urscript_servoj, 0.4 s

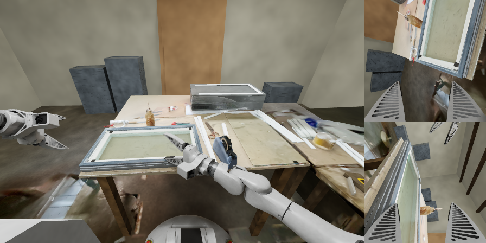R joints -77 -31 -38 -98 -55 15 1, 308 112 115, 62 78 -8, 15 -2 99, 120. L joints 124 61 -50 -120 14 20 -57, 269 537 221, 74 7 -67, -64 -23 -73, 119. Base. Camera -234 28 573, 86 1 -51, 1 -100 -1
servoj([-1.3507, -0.5447, -0.6579, -1.7095, -0.9592, 0.2610, 0.0110]) # right
rq_move(0) # right
servoj([2.1677, 1.0634, -0.8724, -2.0974, 0.2512, 0.3496, -0.9935]) # left
rq_move(3) # left
set_base([0.000, 0.000, 0.0000])

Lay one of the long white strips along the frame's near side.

servoj([-1.4171, -0.5923, -0.6340, -1.7916, -0.9583, 0.2442, 0.0041]) # right
servoj([2.1702, 1.0646, -0.8738, -2.0972, 0.2496, 0.3500, -0.9918]) # left
set_base([0.000, 0.000, 0.0006])
